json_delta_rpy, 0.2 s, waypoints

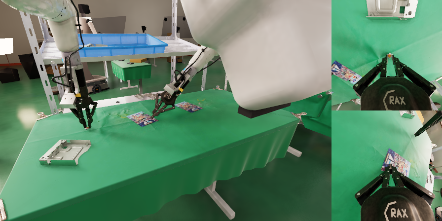R 341 89 20, 2 71 -71, 72 48 50, 0. L 392 379 23, 4 -2 -100, 46 89 0, 17. Camera -345 385 381, 81 -43 -40, -47 -88 0

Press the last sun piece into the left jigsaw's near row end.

{"right": {"position": {"x": -1.1, "y": 0.5, "z": -3.2}, "rotation": {"roll": 0.1, "pitch": 0.1, "yaw": 0.0}}, "left": {"position": {"x": 6.7, "y": -28.2, "z": 20.1}, "rotation": {"roll": -0.2, "pitch": -0.4, "yaw": 3.1}, "grip": 0.10}}
